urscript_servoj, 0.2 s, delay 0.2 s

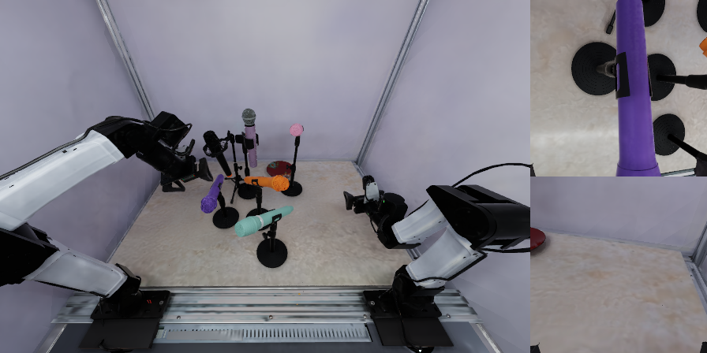R joints 0 91 12 70 -5 -8, 367 -379 120, 98 10 -17, 12 -99 12, 95. L joints -34 80 90 -74 3 -44, 261 222 271, 35 -28 -89, 11 -94 34, 95. Camera -167 3 662, 76 0 -65, 0 -100 0
servoj([-0.0028, 1.5885, 0.2031, 1.2249, -0.0855, -0.1395]) # right
rq_move(0) # right
servoj([-0.5882, 1.3903, 1.5737, -1.2854, 0.0439, -0.7596]) # left
rq_move(2) # left

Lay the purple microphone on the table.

servoj([-0.6233, 1.4376, 1.6559, -1.3723, 0.0979, -0.8175]) # left
